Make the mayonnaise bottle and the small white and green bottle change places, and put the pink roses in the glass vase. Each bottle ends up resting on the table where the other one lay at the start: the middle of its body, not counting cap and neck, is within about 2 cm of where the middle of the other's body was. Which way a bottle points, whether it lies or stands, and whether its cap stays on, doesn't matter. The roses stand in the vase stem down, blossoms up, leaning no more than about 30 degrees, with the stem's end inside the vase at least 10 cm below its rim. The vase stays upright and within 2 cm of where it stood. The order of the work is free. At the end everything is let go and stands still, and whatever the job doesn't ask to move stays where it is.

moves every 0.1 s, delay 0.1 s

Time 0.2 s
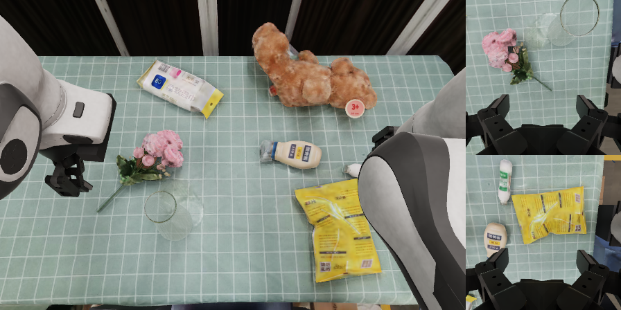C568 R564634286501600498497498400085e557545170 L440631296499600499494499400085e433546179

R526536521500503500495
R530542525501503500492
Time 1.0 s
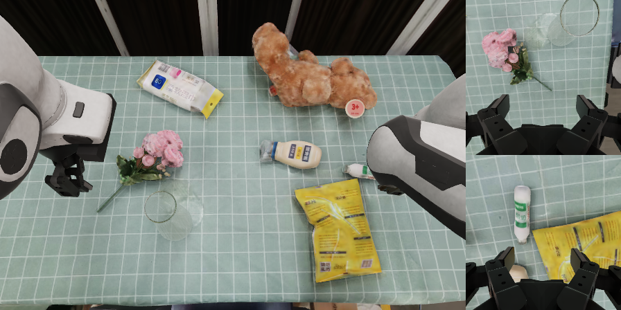C568 R587667305500600499486499401068e562539211 L440631296499600499494499400085e433546179

R525536523
R517524517500502500500
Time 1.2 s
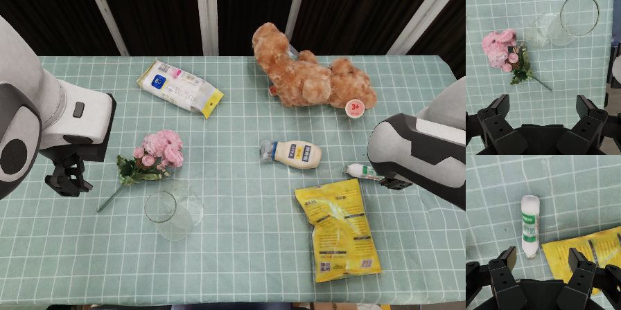C568 R593675310500600499484499401065e565541222 L440631296499600499494499400085e433546179

R511516511
R505505505
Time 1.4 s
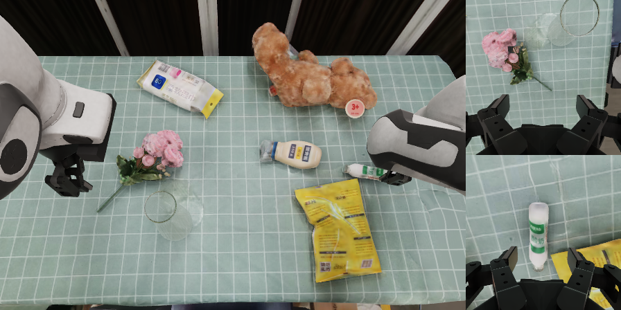C568 R596681313500600499483499402063e566543229 L440631296499600499494499400085e433546179

R502501502
hold
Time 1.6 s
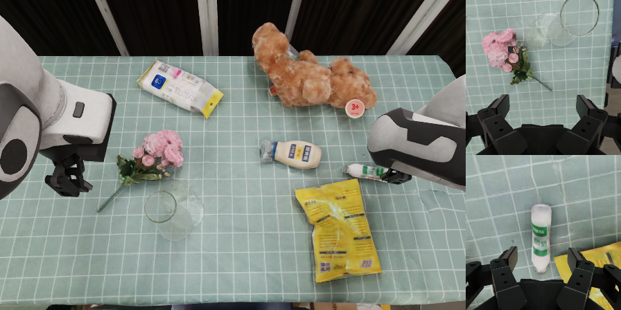C568 R596681314500600499483499402063e567543230 L440631296499600499494499400085e433546179

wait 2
R500507500
R499514500
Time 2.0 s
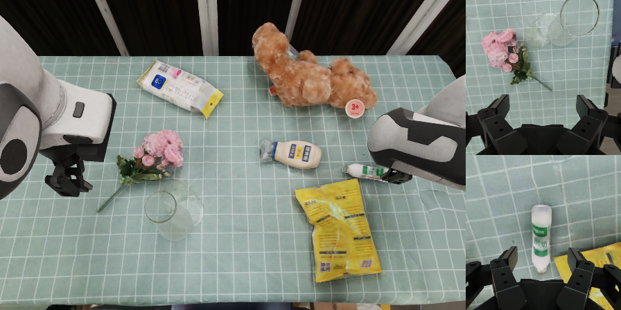C568 R597681314500600499483499401063e567543231 L440631296499600499494499400085e433546179

R499527501
R498535502
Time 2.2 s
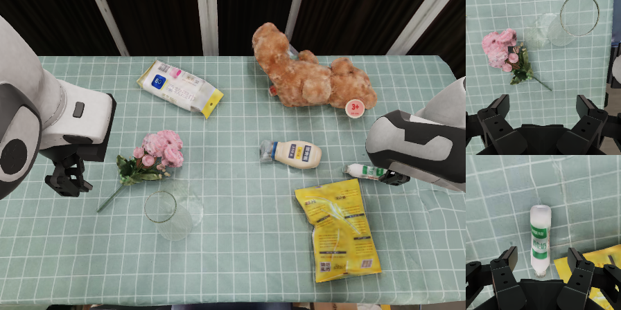C568 R597686314500600499483499402063e567545235 L440631296499600499494499400085e433546179

R499536502
R499532503
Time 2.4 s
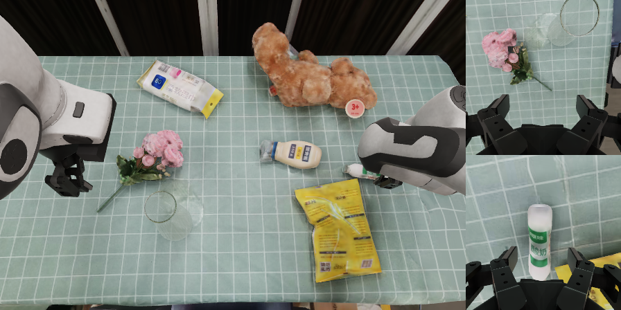C568 R596692314500600499483499402063e568547239 L440631296499600499494499400085e433546179

R500521503501499500460
R500514502501499500460
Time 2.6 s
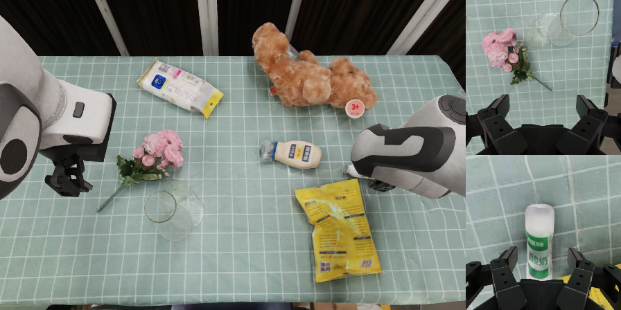C568 R596698314500600499483499401062e569549244 L440631296499600499494499400085e433546179

R500506501501500500460
R500501501500500500460
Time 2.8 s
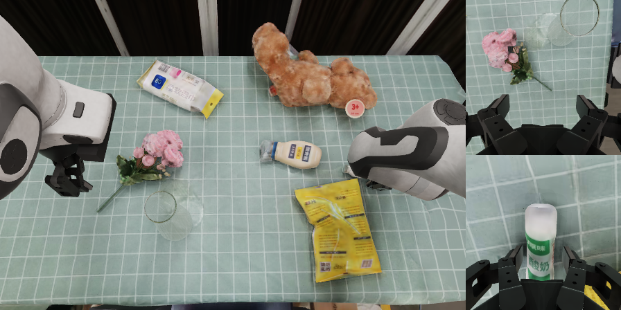C568 R596701314500600500483500401046e569551246 L440631296499600499494499400085e433546179

R499500501500500500460
R499500501500500500467
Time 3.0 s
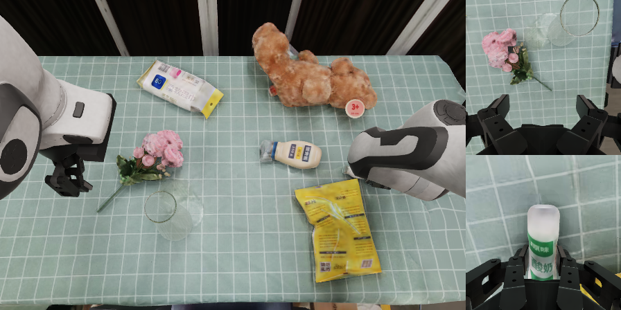C568 R596701314500600500483500401033e570551246 L440631296499600499494499400085e433546179

R499500501500500500467
R499493501500500500467
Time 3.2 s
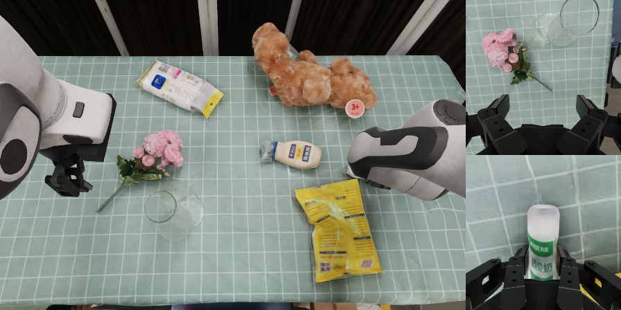C568 R596701314500600500483500401033e569551246 L440631296499600499494499400085e433546179

R499486501
R499475500
R500469499
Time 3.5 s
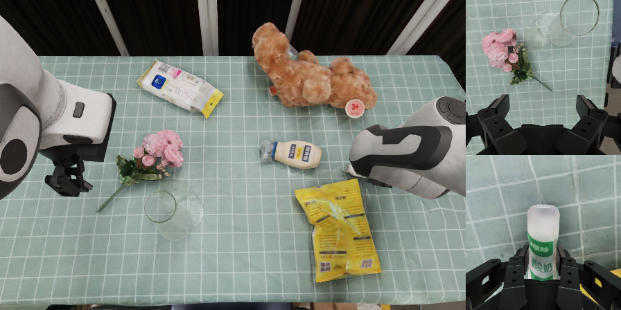C568 R596696315500600500483500401033e569549242 L440631296499600499494499400085e433546179

R500475498
R499482499
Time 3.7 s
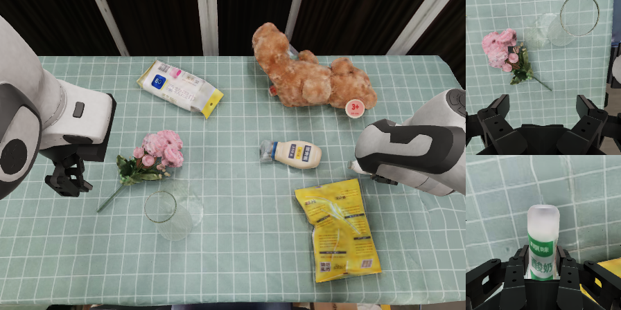C568 R596690315500600500483500401033e568546238 L440631296499600499494499400085e433546179

R499494499
R499498499
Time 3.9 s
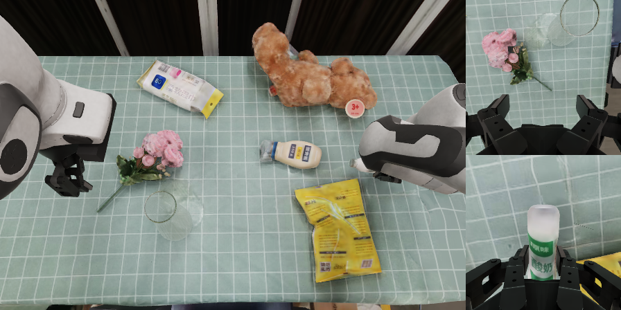C568 R596689315500600500483500401033e568546237 L440631296499600499494499400085e433546179

hold
hold
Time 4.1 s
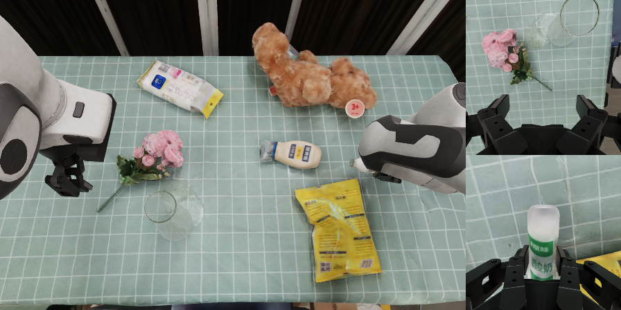C568 R596688314500600500483500401033e568545236 L440631296499600499494499400085e433546179

hold
hold
R504496506500503500490
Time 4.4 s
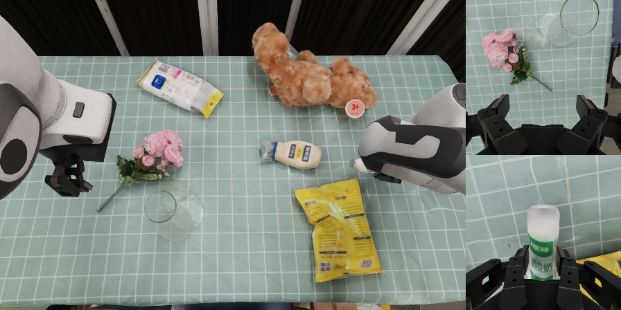C568 R596688314500600500483500401033e568545236 L440631296499600499494499400085e433546179

R508494512500505500490
R516491525500509500490
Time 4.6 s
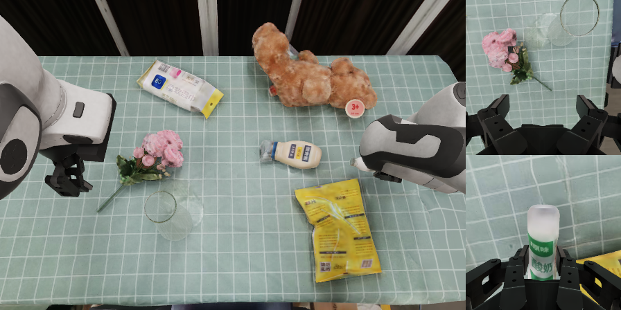C568 R598687316501600500480500402033e568546237 L440631296499600499494499400085e433546179

R520491534499512501490
R525494544499515501490
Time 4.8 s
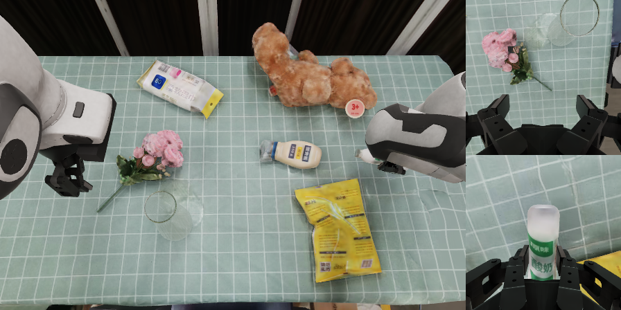C568 R602685323501600500471500404033e569547240 L440631296499600499494499400085e433546179

R528498548499517501490
R524517541500514500490
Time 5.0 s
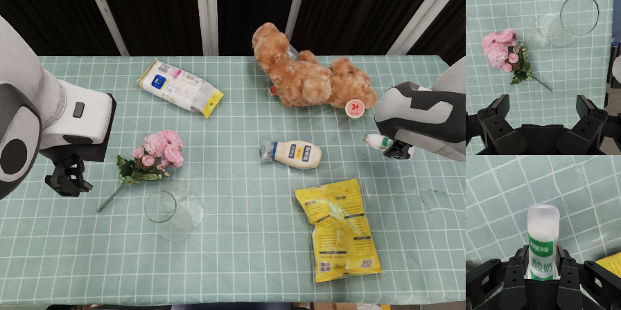C568 R607684333500600500459500409033e570551246 L440631296499600499494499400085e433546179

R518534531499510500490
R508540515500505500490
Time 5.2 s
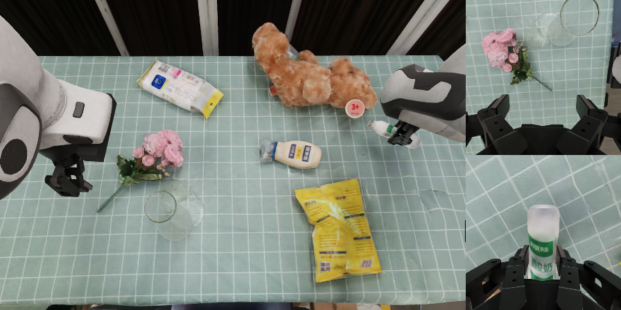C568 R611690339500600499452499412033e572557254 L440631296499600499494499400085e433546179

R503534508
R499519501
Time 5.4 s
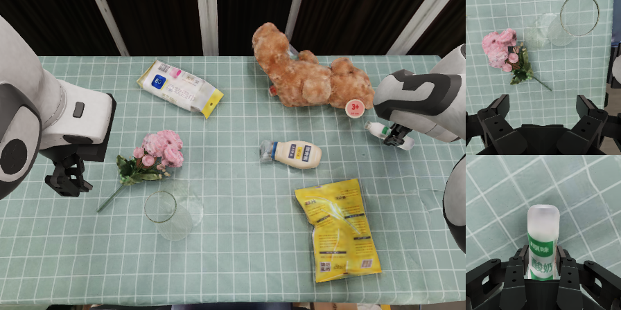C568 R612698341501600499451500413033e573561259 L440631296499600499494499400085e433546179

R500513500
R500506501
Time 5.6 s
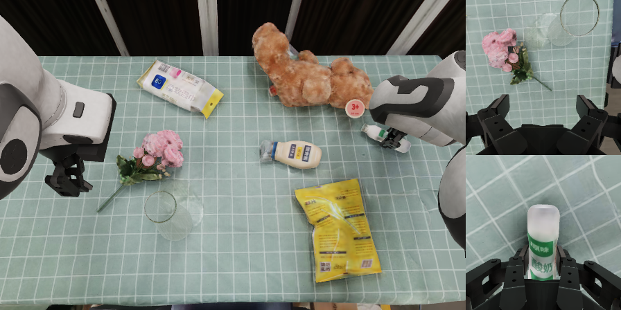C568 R612700340501600499451500413033e573562260 L440631296499600499494499400085e433546179

R500503502
R499501502500500501519
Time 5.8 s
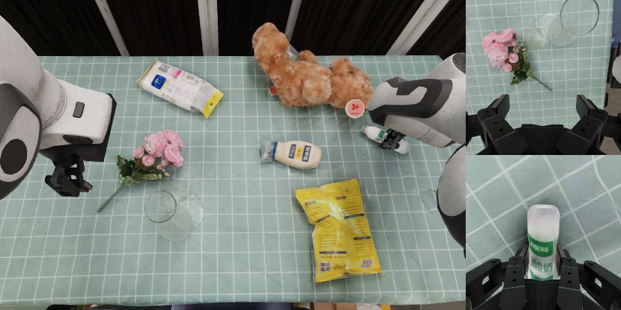C568 R612701340501600500451500413033e574563260 L440631296499600499494499400085e433546179

R499502501500500501519
R499502501500500501519
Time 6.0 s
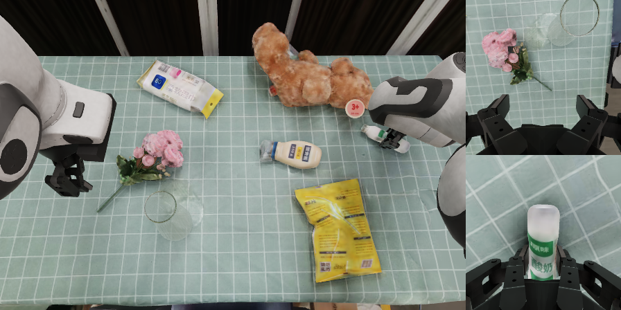C568 R612701340501600500451500413036e574563260 L440631296499600499494499400085e433546179

R500502501500500501512
R500502501
